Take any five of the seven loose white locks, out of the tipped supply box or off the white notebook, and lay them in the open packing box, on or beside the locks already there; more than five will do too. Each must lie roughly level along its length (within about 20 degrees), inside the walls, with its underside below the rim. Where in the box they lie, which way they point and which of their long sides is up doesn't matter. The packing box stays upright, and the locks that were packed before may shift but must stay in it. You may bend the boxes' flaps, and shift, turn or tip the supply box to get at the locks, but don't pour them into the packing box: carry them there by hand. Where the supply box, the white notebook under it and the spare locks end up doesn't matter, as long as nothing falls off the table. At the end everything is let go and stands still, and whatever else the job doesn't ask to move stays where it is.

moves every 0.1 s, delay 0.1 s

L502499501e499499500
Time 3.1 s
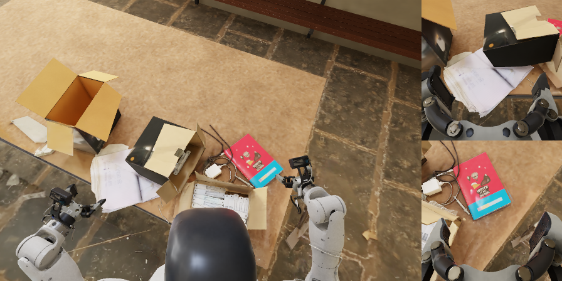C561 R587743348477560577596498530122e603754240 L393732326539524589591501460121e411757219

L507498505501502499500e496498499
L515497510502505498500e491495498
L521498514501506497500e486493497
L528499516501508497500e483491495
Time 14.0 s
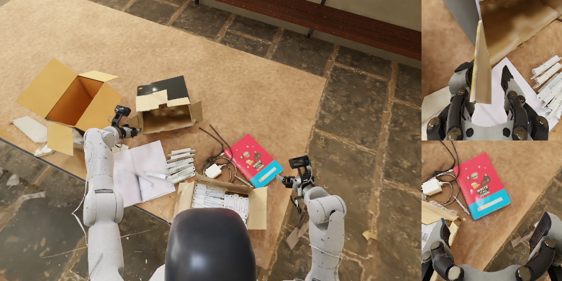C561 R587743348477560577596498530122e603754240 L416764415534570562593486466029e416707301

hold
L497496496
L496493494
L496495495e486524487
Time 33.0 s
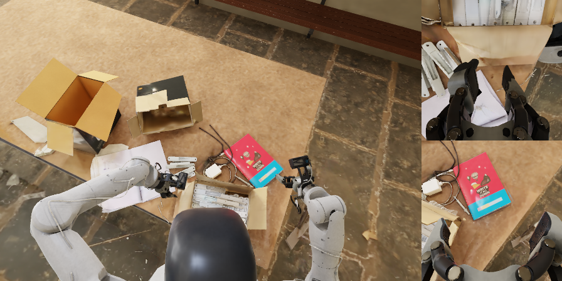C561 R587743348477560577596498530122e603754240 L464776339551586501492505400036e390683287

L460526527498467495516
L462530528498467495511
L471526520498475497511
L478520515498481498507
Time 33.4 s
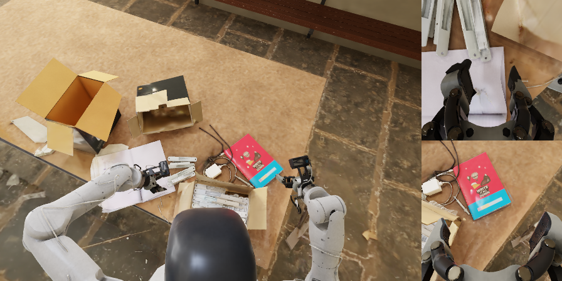C561 R587743348477560577596498530122e603754240 L449787350552583522536502407054e385689282

L490509508499490498500e496510496
L496503502e496506496
hold
hold
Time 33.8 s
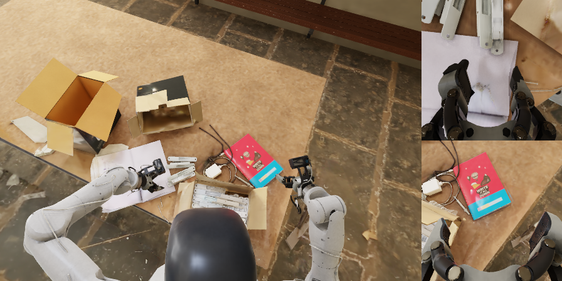C561 R587743348477560577596498530122e603754240 L447789352551582526544501410058e384692281

hold
L507503504
L513507508
L524513513
L531517517
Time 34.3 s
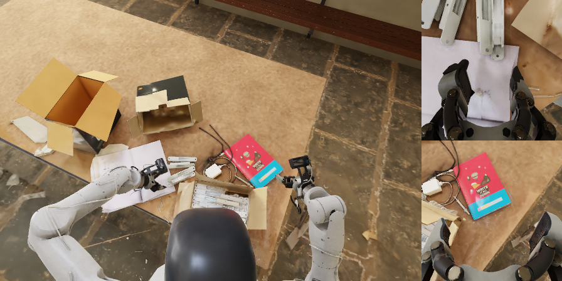C561 R587743348477560577596498530122e603754240 L450791355551582526544501410058e387693284

L530517514
L523516512
L516514509
L515512507
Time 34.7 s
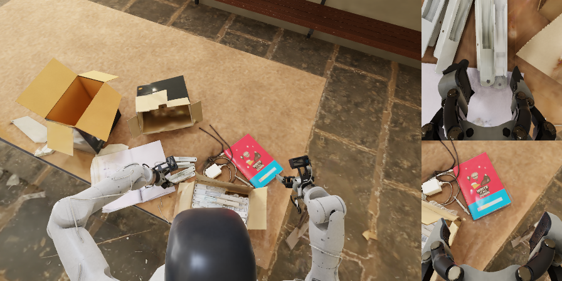C561 R587743348477560577596498530122e603754240 L461799360551582525544501410058e396698292

L509507504501500500460
L503503502500500500460
L499503498499500500460
L499503498499500501460
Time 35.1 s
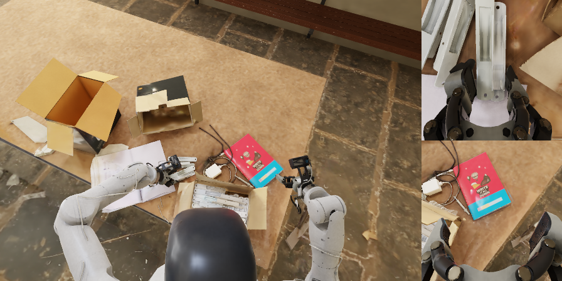C561 R587743348477560577596498530122e603754240 L464799362552582526544501410042e398700293

L500503498500500501460
L500503497500500501460e498504498
L496491496
L492480494
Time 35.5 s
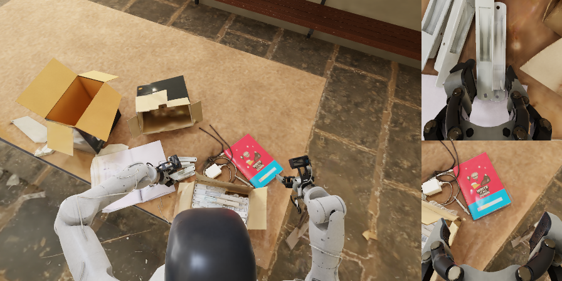C561 R587743348477560577596498530122e603754240 L463799361551582526544501410042e397699292

L491471498
L492467502
L497478502
L500489504
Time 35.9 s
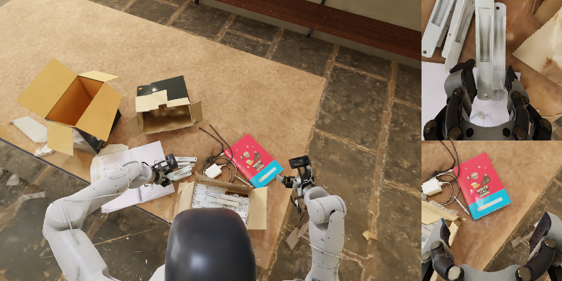C561 R587743348477560577596498530122e603754240 L459790360550583526544501410042e393695290

L502495502
L502496502
L502496503
L501496503
L501496503
L500497502
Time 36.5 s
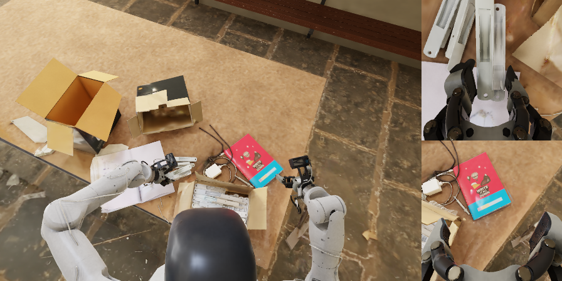C561 R587743348477560577596498530122e603754240 L460789360551582526544501410042e392694289

hold
hold
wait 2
L495493499503506500490
L490486499506512500490
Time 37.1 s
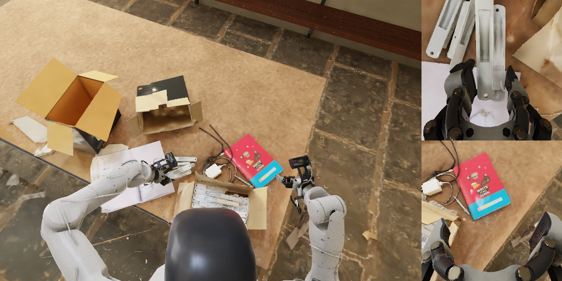C561 R587743348477560577596498530122e603754240 L459788360552582525541503409042e391693288

L485479497510520501490
L483475493513526502490
L487474476514526502490
L493476459514526502490
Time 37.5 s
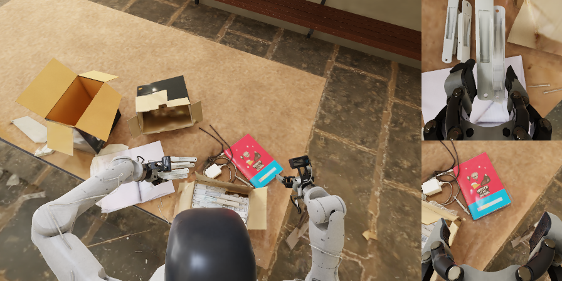C561 R587743348477560577596498530122e603754240 L453779354557579521507521402041e386690283

L520484451510522501490
L541490456508516500490e490502487
L559496468504510499490e504508506
L565499482
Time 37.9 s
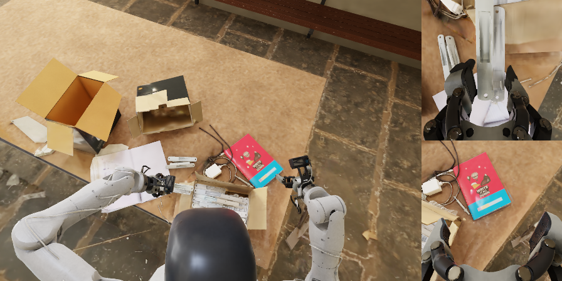C561 R587743348477560577596498530122e603754240 L466775338560578517484532407041e383688279

L570501488
L571502488
L564505491
L558507494e533519526
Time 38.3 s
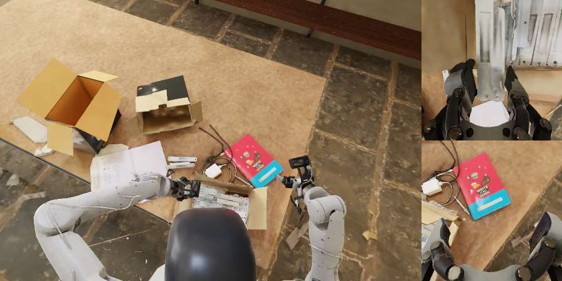C561 R587743348477560577596498530122e603754240 L493775335561577516484532407041e393692289

L536515507e527523518
L520522515
L505523512
L502518503
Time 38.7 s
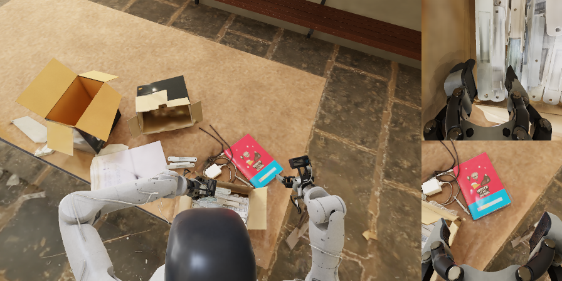C561 R587743348477560577596498530122e603754240 L503781339561577516483533407041e402698296

L500512498
L499508497
L499505497
L499505497
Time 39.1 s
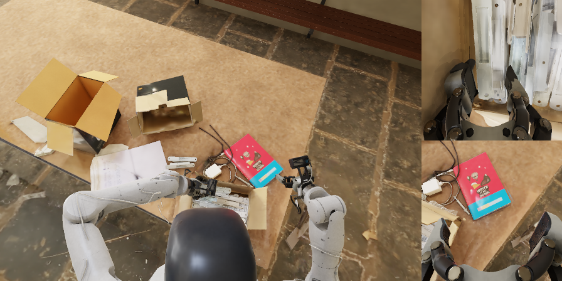C561 R587743348477560577596498530122e603754240 L503783340561577517484533407041e403699296

L499504496
L499504496
L500504497
L500502498
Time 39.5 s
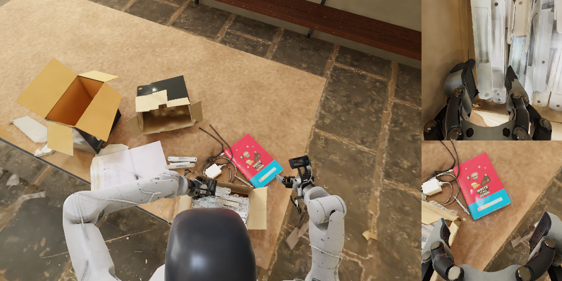C561 R587743348477560577596498530122e603754240 L503784339561577516484533407041e403699296

hold
hold
hold
hold
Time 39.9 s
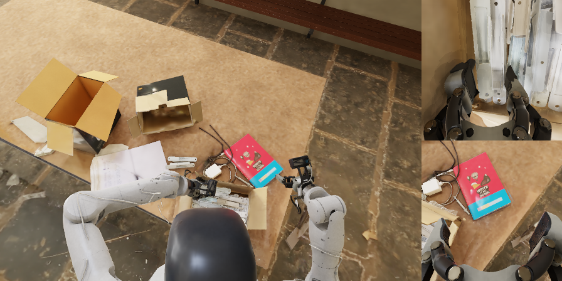C561 R587743348477560577596498530122e603754240 L503784339561577516483532407041e403699296

hold
hold
L500501500500499500514
L500501500500499500514
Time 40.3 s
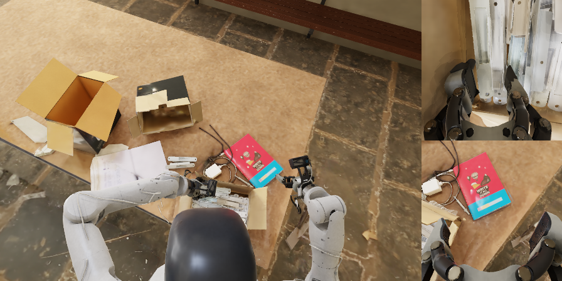C561 R587743348477560577596498530122e603754240 L503784339561577516483532407041e403699296

L500500499500500500512
L501497502
L501497503
L501497503
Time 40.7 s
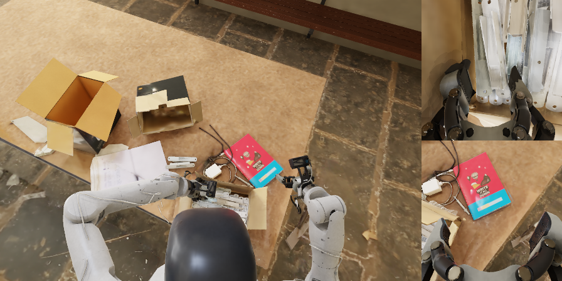C561 R587743348477560577596498530122e603754240 L503785338561578515483532407053e403699296

L500498502
L497491497
L493485492
L481470487
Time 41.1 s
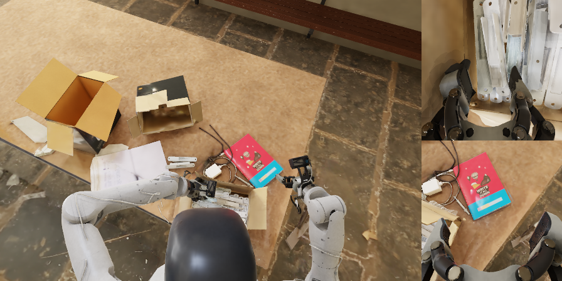C561 R587743348477560577596498530122e603754240 L502781337561578516483532407053e399697294

L470459483
L459456492
L454460500
L464472505e474494473
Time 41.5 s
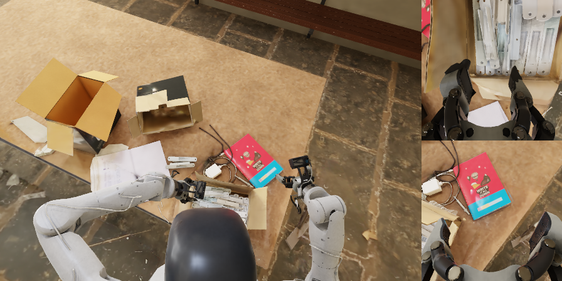C561 R587743348477560577596498530122e603754240 L487766332561578515483531407053e388691285

L477481504e484500482
L490492500
L496498500
hold
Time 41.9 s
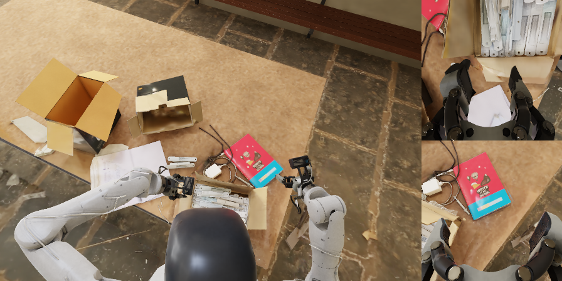C561 R587743348477560577596498530122e603754240 L481761333561578516484532407053e383689279

hold
hold
hold
hold
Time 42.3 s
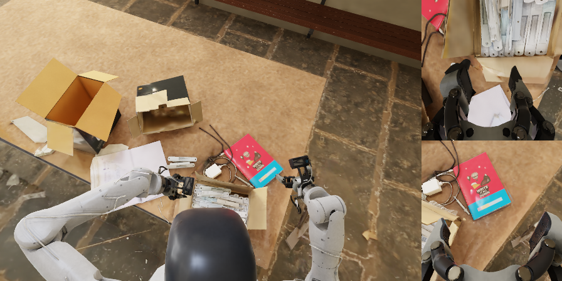C561 R587743348477560577596498530122e603754240 L481761333561578516484532407053e383689279

hold
hold
hold
hold
